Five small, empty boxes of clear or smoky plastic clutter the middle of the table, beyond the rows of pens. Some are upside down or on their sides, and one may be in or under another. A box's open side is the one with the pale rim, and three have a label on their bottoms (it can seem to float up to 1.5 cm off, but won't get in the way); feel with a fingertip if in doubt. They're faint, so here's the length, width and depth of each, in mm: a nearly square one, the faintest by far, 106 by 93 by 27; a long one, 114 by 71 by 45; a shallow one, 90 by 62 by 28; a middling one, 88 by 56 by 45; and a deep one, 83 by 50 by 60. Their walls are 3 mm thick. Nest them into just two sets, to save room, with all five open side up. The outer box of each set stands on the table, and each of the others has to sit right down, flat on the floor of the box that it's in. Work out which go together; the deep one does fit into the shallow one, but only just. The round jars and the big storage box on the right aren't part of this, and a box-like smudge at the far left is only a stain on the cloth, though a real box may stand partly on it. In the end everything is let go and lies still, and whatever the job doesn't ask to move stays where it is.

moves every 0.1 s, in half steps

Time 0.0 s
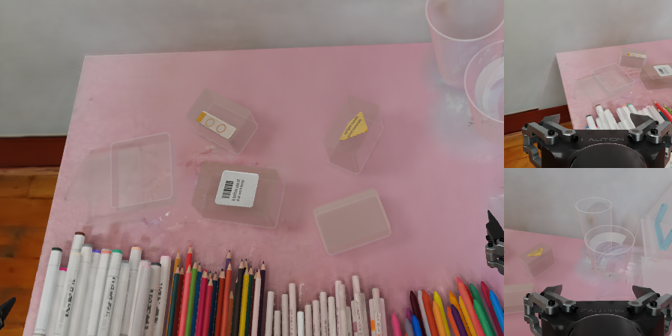C563 R536683315486560579599503516101e524624169 L374684302530560574593498464101e330586176

R476512501498498498500
R451524503
R430526506496496501500
R428526506496494499500
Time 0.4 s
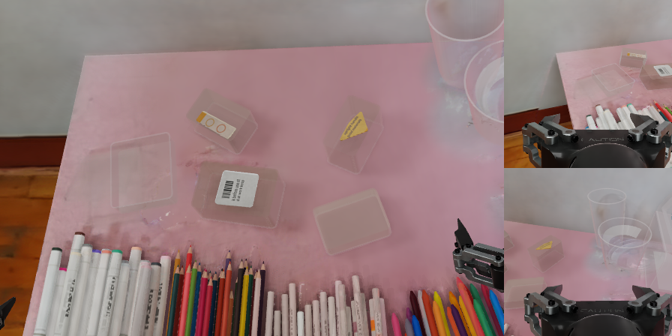C563 R527688315485562577598502517101e522625170 L374684302530560574593498464101e330586176

R436522506
R433524503496496501500e499502504
R431526503496496499500e504502507
R435524504498496498500
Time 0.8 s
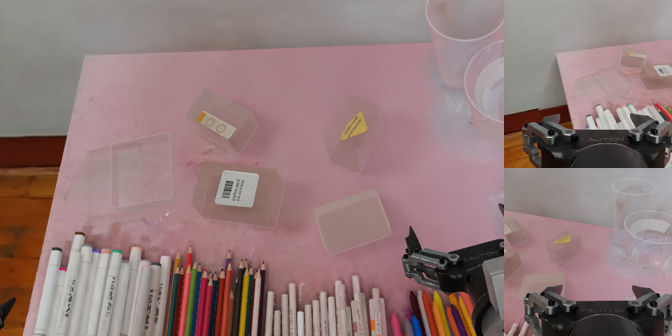C563 R514693316484564575598501520101e520627171 L374684302530560574593498464101e330586176

R435524502496496499500
R433530503496496499500
R436526506498496500500e502508516
R436530506496496501500e506508519
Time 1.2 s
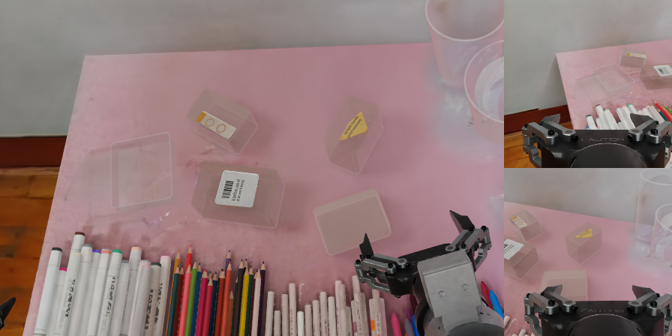C563 R501699317483566573598501522101e518629174 L374684302530560574593498464101e330586176

R440532507495494497500
R442530507496496499500
R462518504
R475518508498498498500e517506521
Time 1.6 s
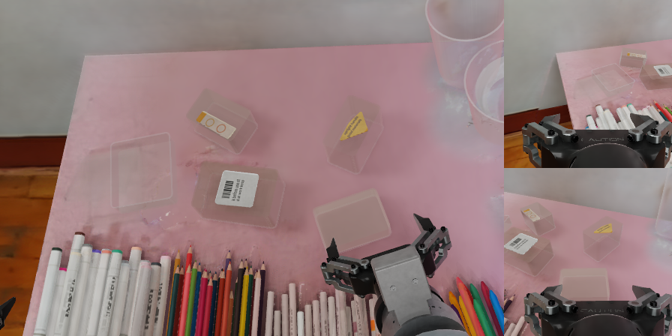C563 R492703318482568571597501524101e516631177 L374684302530560574593498464101e330586176

R480522513498498498500e525506527
R478520513496496499500
R482516510
R486512509
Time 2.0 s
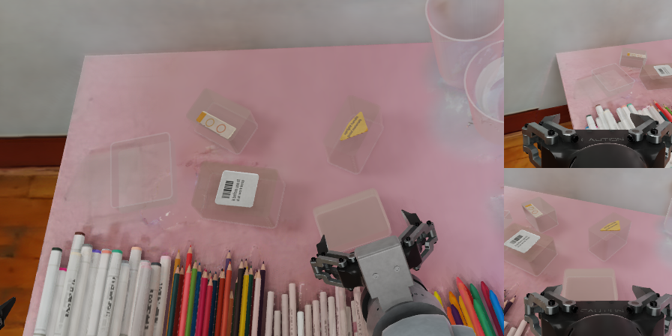C563 R488707320482570569597501525101e519632182 L374684302530560574593498464101e330586176

R487512505498498498500e516502517
R489510507e522500517
R492508508
R489512505
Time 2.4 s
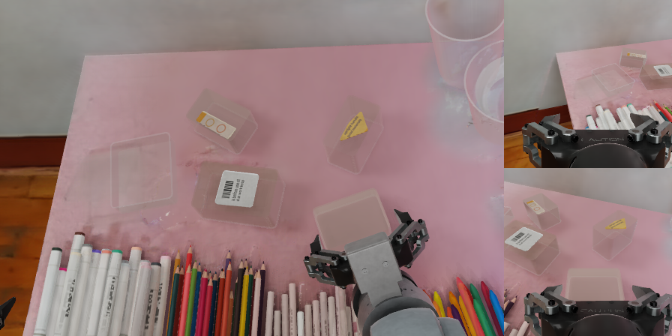C563 R486709321482571568597500526101e521633185 L374684302530560574593498464101e330586176

R491508506500498500500
R493504504e512500510
Re512498508
hold
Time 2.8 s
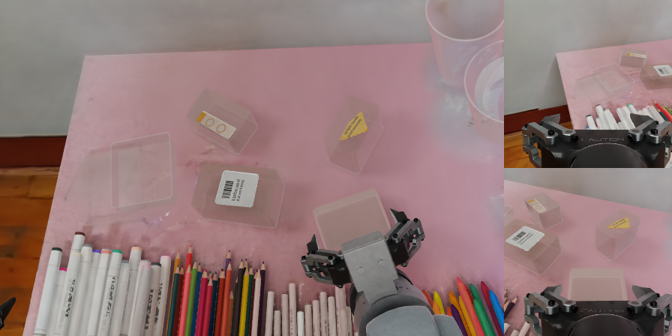C563 R485710322481571568596500527101e522633186 L374684302530560574593498464101e330586176

hold
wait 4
R499504504
R498510511
R496512511
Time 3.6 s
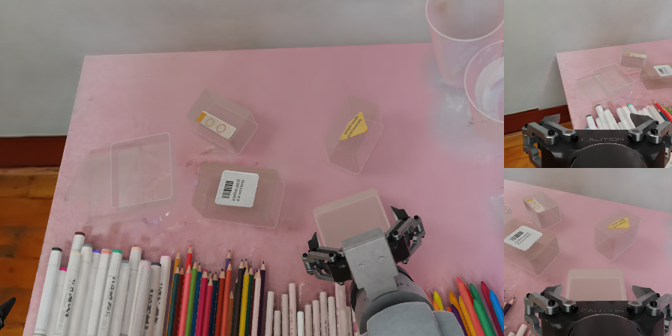C563 R486711323481570568596500527101e522633187 L374684302530560574593498464101e330586176

R494510510
R494510510e513502520
R494510512e517502521
R496512511
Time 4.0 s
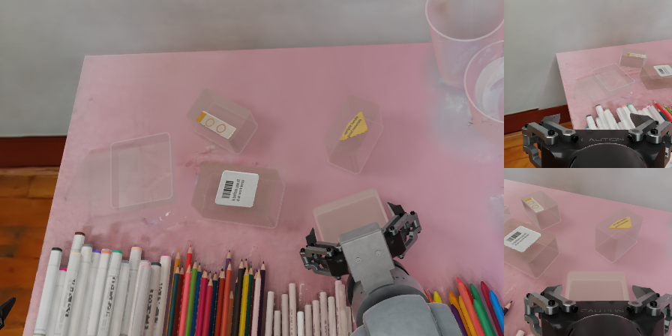C563 R485713325481570568596500527101e524634191 L374684302530560574593498464101e330586176

R496514511
R496512511
R494510510
R494506508498500500479e510500516
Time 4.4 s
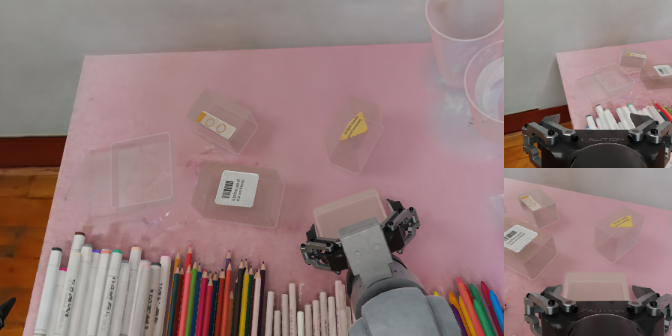C563 R484716327481571568596500526098e523635193 L374684302530560574593498464101e330586176

R495504503498500500479e515498513
R500502502500500498485
R500504498500500500492
R500482498500500500492
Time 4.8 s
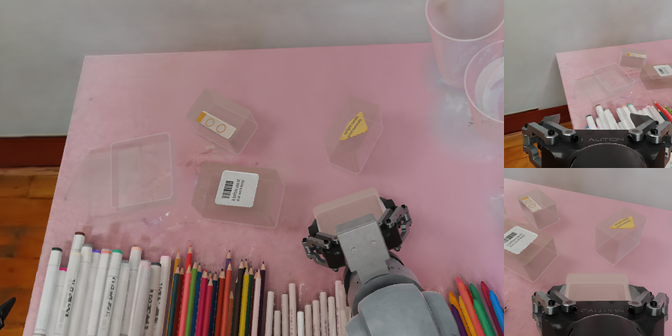C563 R484715328481571568596500527089e525634195 L374684302530560574593498464101e330586176

R500462498500500500492
R492452502493500514490
R488458503486502528490e523494513
R487458515487504532490e524496525
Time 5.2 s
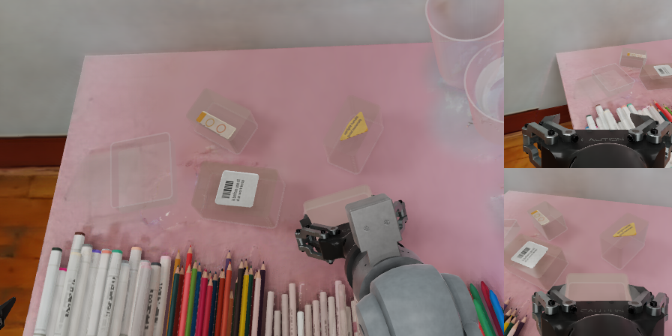C563 R481708327472573563596516525089e528634196 L374684302530560574593498464101e330586176

R480460519485502532490
R469462519485502532490
R466462524485504532490
R455466520483504535490e555484561 L516496515503506495479
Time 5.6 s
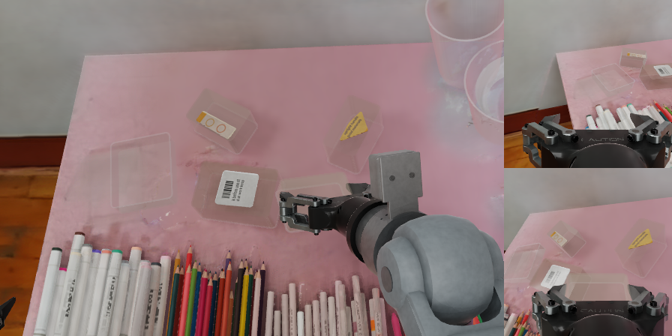C563 R473700331454570555588543519089e531634203 L375684302531560574593498463098e330587177

R460470521483500533490 L531494528506510490479
R454474523484500530490 L542490540509516484486
R450472524484502530490 L549492544508522480500
R468484511489500517490e531484544 L525496531506514488500
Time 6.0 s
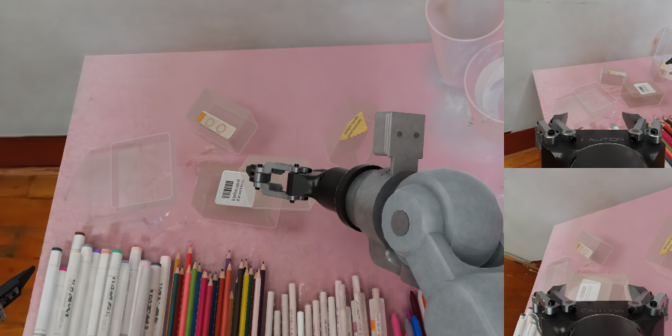C563 R463694335439564548576564512089e538631215 L384681310546551573587490452081e328593184

R472488512491500514490e521488540 L525498529506512490500
R456480516487500523490 L546494539507518484500
R461480517488500521490 L534492540507514486500
R461482517490500521490e503494538 L531496536505512487500
